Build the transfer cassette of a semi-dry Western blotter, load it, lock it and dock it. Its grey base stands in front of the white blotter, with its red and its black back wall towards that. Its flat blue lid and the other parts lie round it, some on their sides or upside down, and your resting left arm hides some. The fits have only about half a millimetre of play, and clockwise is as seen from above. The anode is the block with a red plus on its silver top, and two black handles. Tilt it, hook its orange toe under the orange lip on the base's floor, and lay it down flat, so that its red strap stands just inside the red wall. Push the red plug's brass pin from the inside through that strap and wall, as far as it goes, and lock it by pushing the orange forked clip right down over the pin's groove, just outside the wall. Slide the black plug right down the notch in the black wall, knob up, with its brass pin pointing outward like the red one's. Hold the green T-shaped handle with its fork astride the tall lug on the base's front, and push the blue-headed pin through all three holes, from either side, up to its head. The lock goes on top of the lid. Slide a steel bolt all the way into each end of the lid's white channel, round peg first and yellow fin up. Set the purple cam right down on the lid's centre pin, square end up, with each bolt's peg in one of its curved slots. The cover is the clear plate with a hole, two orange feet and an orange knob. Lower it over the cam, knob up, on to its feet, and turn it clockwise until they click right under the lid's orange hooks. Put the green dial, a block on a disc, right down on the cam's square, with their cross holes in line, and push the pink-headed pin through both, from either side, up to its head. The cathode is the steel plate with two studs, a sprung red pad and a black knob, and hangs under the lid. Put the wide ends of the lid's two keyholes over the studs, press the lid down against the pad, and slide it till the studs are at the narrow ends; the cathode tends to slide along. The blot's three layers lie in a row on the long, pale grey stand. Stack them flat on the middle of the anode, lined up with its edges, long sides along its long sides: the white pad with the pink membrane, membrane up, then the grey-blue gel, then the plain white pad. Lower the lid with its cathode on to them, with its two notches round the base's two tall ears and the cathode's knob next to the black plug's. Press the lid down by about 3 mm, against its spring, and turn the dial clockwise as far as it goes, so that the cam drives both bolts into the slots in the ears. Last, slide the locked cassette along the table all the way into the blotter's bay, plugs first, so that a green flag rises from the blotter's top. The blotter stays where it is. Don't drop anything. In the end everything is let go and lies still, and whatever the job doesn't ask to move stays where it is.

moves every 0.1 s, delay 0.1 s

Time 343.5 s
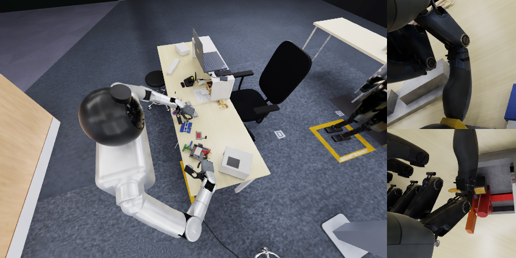C556 R508755333466594501505500600037e493706252 L487768452499600501402499519003e407702463

L499501496
L499501498
L499500497
L499500496
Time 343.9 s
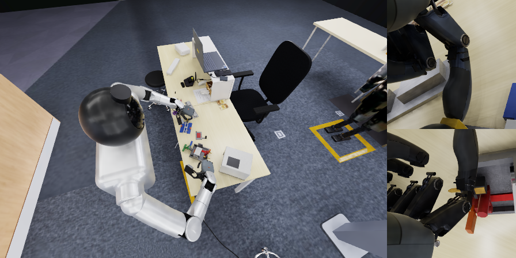C556 R508755333466594501505500600037e493706252 L487768451499600501402499519003e407702463

L499500496
L499500497
L500500498
hold
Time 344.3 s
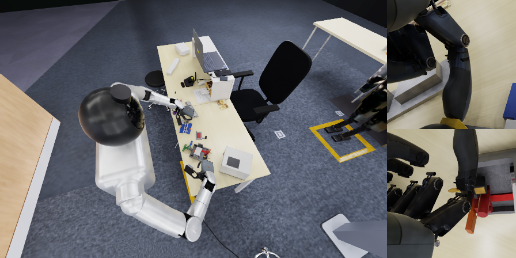C556 R508755333466594501505500600037e493706252 L487768450499600501402499519003e406702463

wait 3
L500500498
L500501497500501499500
L499501496
L499501496
